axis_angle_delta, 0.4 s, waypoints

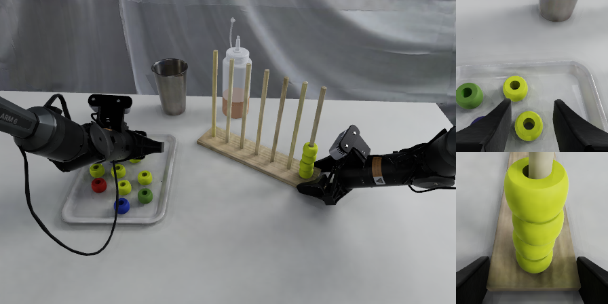R 432 -176 12, 39 72 -58, 87 -49 -2, 71. L 464 200 52, 78 -3 -63, -4 -100 1, 36. Camera -62 -20 513, 74 3 -67, 5 -100 2

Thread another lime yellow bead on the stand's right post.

right position: 0.0 -0.1 0.0; rotation: 0.36 0.63 -0.68 0.3; gripper: 6.3
left position: -0.1 0.1 -0.1; rotation: 0.36 -0.04 0.93 0.5; gripper: 3.8
